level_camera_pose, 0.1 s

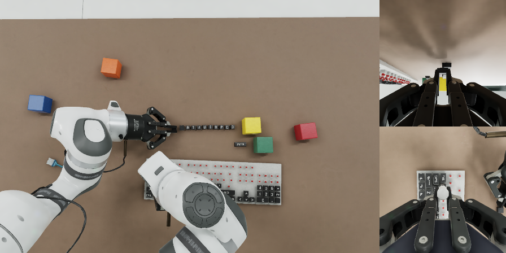R -97 742 -71, -35 94 1, 4 0 100, 15. L -60 835 83, 82 58 1, -2 1 100, 13. Camera 867, 0 99 11, 100 0 0
R476686232465594501504500600015 L485709271582558501498501600013

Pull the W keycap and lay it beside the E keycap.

R476685232465594502504500600000 L486713272582558500499501600000
